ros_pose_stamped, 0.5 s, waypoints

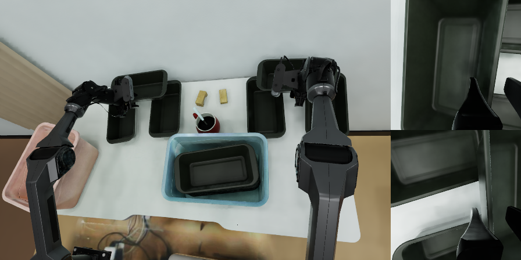R 585 -330 117, 31 11 -95, 94 -19 28, 40. L 583 275 111, 30 -29 -91, -95 -15 -27, 39. Camera 145 -218 880, 35 27 -90, 7 -96 -26
right_pose: {position: {x: 0.5849, y: -0.3300, z: 0.1174}, orientation: {x: 0.756, y: 0.634, z: 0.155, w: 0.056}}
right_gripper: {position: 0.0403}
left_pose: {position: {x: 0.5827, y: 0.2747, z: 0.1114}, orientation: {x: 0.727, y: -0.652, z: 0.215, w: 0.007}}
left_gripper: {position: 0.0393}

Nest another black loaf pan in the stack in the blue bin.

right_pose: {position: {x: 0.5860, y: -0.3270, z: 0.1129}, orientation: {x: 0.754, y: 0.636, z: 0.155, w: 0.055}}
right_gripper: {position: 0.0406}
left_pose: {position: {x: 0.5863, y: 0.2730, z: 0.1120}, orientation: {x: 0.730, y: -0.647, z: 0.218, w: 0.000}}
left_gripper: {position: 0.0403}
